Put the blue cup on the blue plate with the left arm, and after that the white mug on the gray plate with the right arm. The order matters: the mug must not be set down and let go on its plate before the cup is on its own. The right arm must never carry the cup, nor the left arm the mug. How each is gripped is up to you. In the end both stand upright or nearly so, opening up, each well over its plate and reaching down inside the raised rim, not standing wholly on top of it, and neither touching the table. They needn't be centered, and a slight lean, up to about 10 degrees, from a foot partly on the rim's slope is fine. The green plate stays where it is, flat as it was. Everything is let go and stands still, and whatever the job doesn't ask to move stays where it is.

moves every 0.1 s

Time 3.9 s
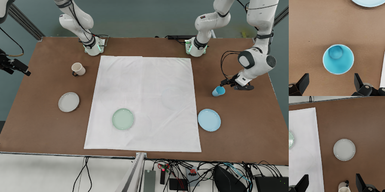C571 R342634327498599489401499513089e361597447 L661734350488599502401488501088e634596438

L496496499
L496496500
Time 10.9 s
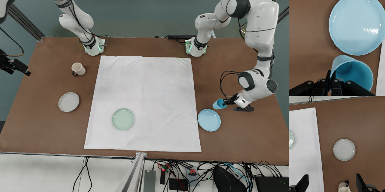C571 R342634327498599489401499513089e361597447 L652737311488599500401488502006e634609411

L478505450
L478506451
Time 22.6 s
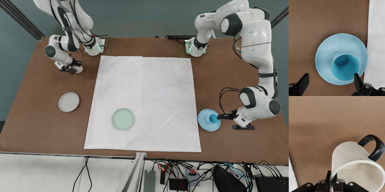C571 R346739410497595531400496502009e364594475 L641733284487599501401487502088e632624395

R506489502
R506490500
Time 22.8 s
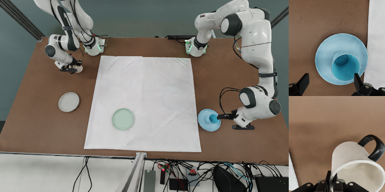C571 R346739410497595531400496502009e364594475 L641733284487599501401487502088e632624395

R505493500
R504497500
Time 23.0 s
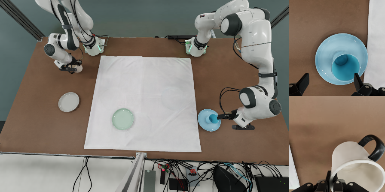C571 R347737410497595530400496502009e364595479 L641733284487599501401487502088e632624395

R503500501
R502502500
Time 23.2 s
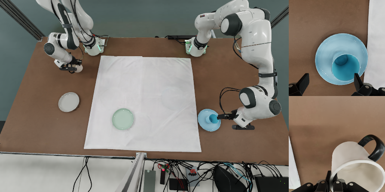C571 R347736410498596529400497502009e365595480 L641733284487599501401487502088e632624395

R501502500
R500502499
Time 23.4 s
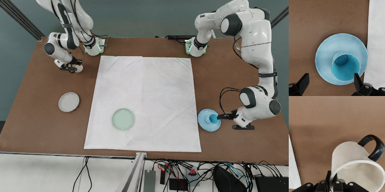C571 R348736411498596529400497502009e365595480 L641733284487599501401487502088e632624395

R499502498
R499502498
R499502498
R499502498
R499502498
R499502498
R498500486
R496499475
R495499460
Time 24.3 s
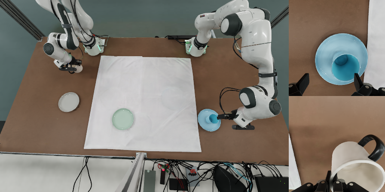C571 R347736408498596528400497502009e364595479 L641733284487599501401487502088e632624395

R494500450
R494503445
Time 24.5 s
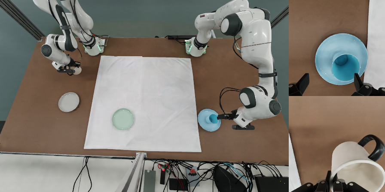C571 R346734402498596527400497502009e364594474 L641733284487599501401487502088e632624395

R494505444
R495507443
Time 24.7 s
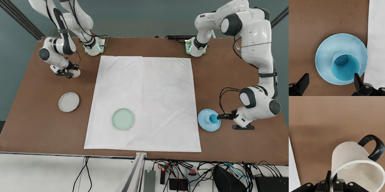C571 R345734395498596527400497502009e363594467 L641733284487599501401487502088e632624395

R495507444
R495506444
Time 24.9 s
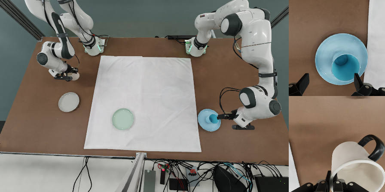C571 R344735389498596527400497502009e362594461 L641733284487599501401487502088e632624395

R495505445
R496504446
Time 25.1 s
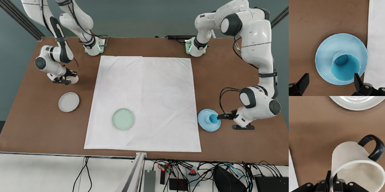C571 R343735381498596527400497502009e361596454 L641733284487599501401487502088e632624395

R496503447503499500492
R496502447503499500492
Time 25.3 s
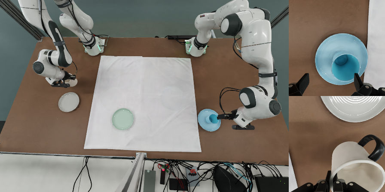C571 R341736372498596527400497502009e360597446 L641733284487599501401487502088e632624395

R496502447503499500492
R496502447503500500492
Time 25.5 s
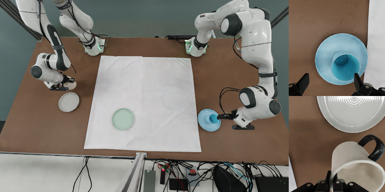C571 R340735367498596527400497502009e359599442 L641733284487599501401487502088e632624395

R497502446503500500492
R497503446
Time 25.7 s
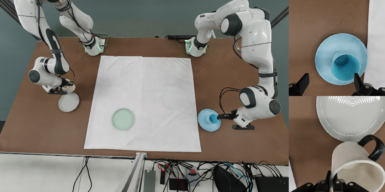C571 R339735358497596527400497502009e358602435 L641733284487599501401487502088e632624395

R497504446
R496505446
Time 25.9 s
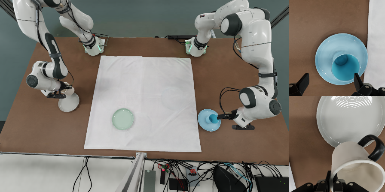C571 R338735352497596527400497502009e358604431 L641733284487599501401487502088e632624395

R496509447
R495512447
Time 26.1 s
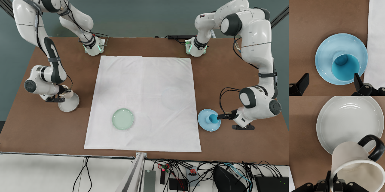C571 R337736343497596527400497502009e357608424 L641733284487599501401487502088e632624395

R496520450
R496526452
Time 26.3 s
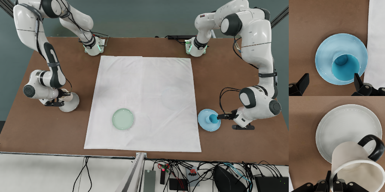C571 R336739337497596527400497502009e356612419 L641733284487599501401487502088e632624395

R497528463
R498528472
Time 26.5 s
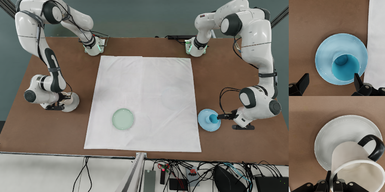C571 R335742332497596528400497502009e356616414 L641733284487599501401487502088e632624395

R499522482
R500515489
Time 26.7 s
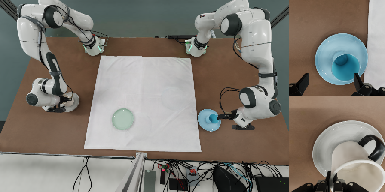C571 R335747329497596529400497501009e355620410 L641733284487599501401487502088e632624395

R501508492
R501504494
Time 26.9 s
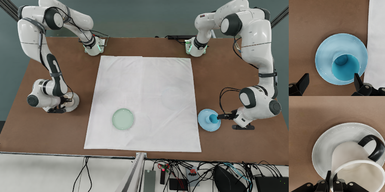C571 R335748329497596529400497501009e355621409 L641733284487599501401487502088e632624395

R501503496
R501504496
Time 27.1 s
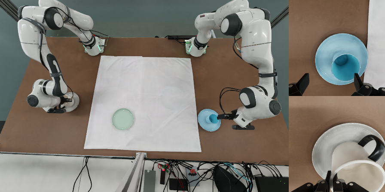C571 R335748329497596529400497501009e355621409 L641733284487599501401487502088e632624395

R501504496501500500528
R501504496501500500528
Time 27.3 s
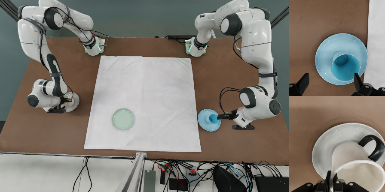C571 R335748329497596529400497501013e355621409 L641733284487599501401487502088e632624395

R501502496501500500528
R501501495501500500518
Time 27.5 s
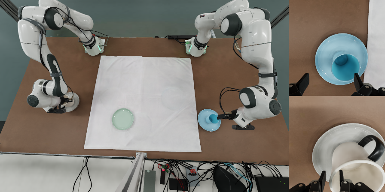C571 R335748328497596529400497501033e355621409 L641733284487599501401487502088e632624395

R501495494501500500506
R500489494
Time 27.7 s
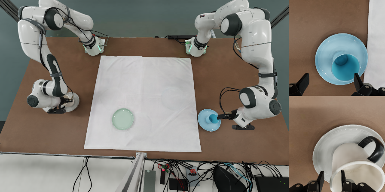C571 R335748328497596529400497501036e355621409 L641733284487599501401487502088e632624395

R501479492
R501470490
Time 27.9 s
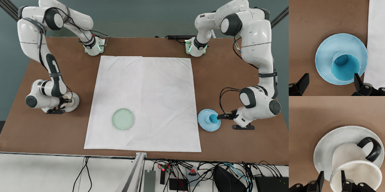C571 R335745326497596529400497501036e355621409 L641733284487599501401487502088e632624395

R502458487501500500540
R502448485501500500540
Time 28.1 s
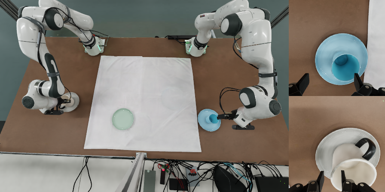C571 R335740324497596529400497501042e355621409 L641733284487599501401487502088e632624395

R502458490501500500540
R502471496500501500540
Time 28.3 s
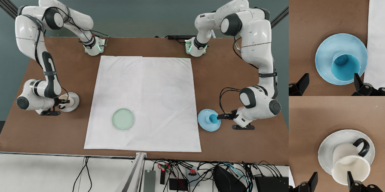C571 R335733322497596529400497501066e355621410 L641733284487599501401487502088e632624395

R501486501501501499529
R501495505501501500518
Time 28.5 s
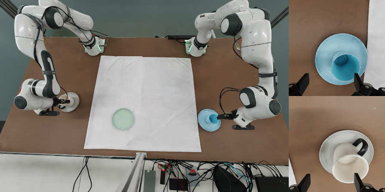C571 R335732321497596529400497501084e355620410 L641733284487599501401487502088e632624395

R500497505501500500505
R500497504
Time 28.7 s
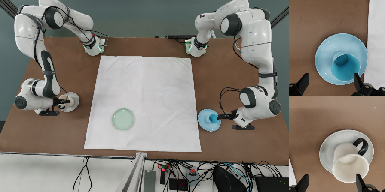C571 R336732321498596529400497501089e355620410 L641733284487599501401487502088e632624395

R500497504
R500497504
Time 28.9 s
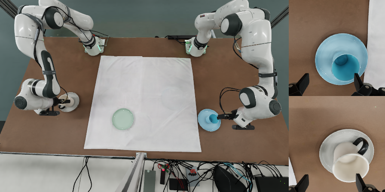C571 R336732322498596529400497501089e355620410 L641733284487599501401487502088e632624395

R500497503
R500497502
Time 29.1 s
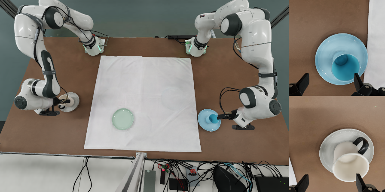C571 R336732322498596530400497501089e355620410 L641733284487599501401487502088e632624395

R500498502
R499499502
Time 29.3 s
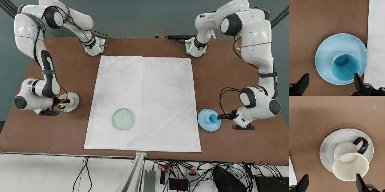C571 R336731322498596529400497501089e355620410 L641733284487599501401487502088e632624395

R499500502
R499501502
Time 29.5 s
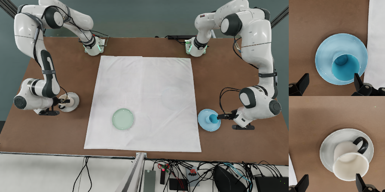C571 R336731322498596529400497501089e355620410 L641733284487599501401487502088e632624395

R499501502
hold
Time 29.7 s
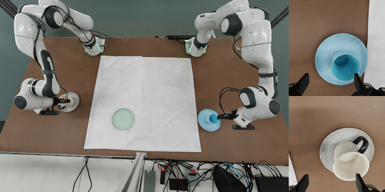C571 R336731322498595530400497501089e355620410 L641733284487599501401487502088e632624395

hold
hold
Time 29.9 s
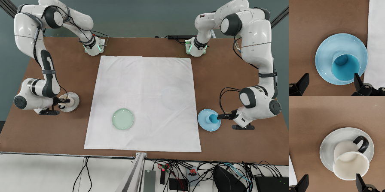C571 R336731323498595530400497501089e355620410 L641733284487599501401487502088e632624395

hold
hold
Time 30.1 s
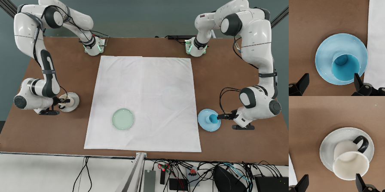C571 R336731323498595530400497502089e355619411 L641733284487599501401487502088e632624395

hold
hold
